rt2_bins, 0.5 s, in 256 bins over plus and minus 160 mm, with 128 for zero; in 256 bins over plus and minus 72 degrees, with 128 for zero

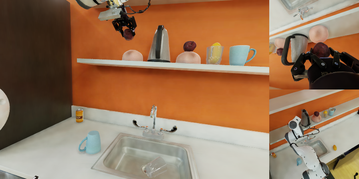R 699 -84 770, 68 -19 -71, 29 96 2, 72. Camera -90 -349 576, 95 25 -16, 27 -96 5

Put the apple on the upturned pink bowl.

0 151 123 116 128 128 128 161
